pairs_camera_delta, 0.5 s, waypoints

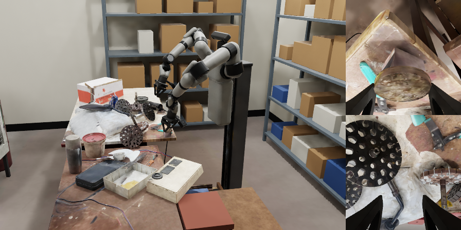R -107 -137 2170, -35 92 19, 35 32 -88, 43. L -33 87 2007, -23 84 48, -57 28 -77, 55. Camera 820, 0 -94 -34

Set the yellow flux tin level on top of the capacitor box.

R: position x=+0 y=+0 z=+0 rotation rx=+0.2 ry=+0.2 rz=-0.2 grip=+1 | L: position x=+0 y=+1 z=+3 rotation rx=+0.3 ry=+0.3 rz=+0.7 grip=-40
